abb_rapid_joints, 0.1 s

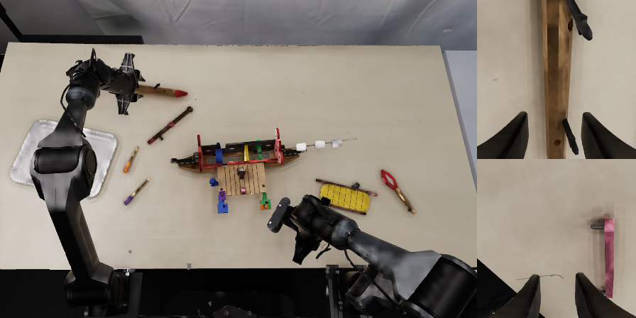R joints 46 84 -34 -6 58 -11, 124 -198 61, -5 -24 -97, 88 -47 7, 26. L joints 3 133 -106 -20 47 -64, 547 271 59, 40 -24 -88, 89 -14 44, 37. Camera 7 2 933, 34 -2 -94, 0 -100 2
T_ROB_R: MoveAbsJ [46.2,83.7,-34.1,-6.1,57.6,-10.9], vmax, fine, tool0;
T_ROB_R: g_MoveTo 25.7;
T_ROB_L: MoveAbsJ [3.0,133.0,-105.6,-20.5,46.7,-64.1], vmax, fine, tool0;
T_ROB_L: g_MoveTo 37.1;

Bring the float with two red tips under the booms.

T_ROB_R: MoveAbsJ [49.1,84.2,-32.3,-14.5,56.4,-4.8], vmax, fine, tool0;
T_ROB_R: g_MoveTo 25.1;
T_ROB_L: g_MoveTo 37.9;
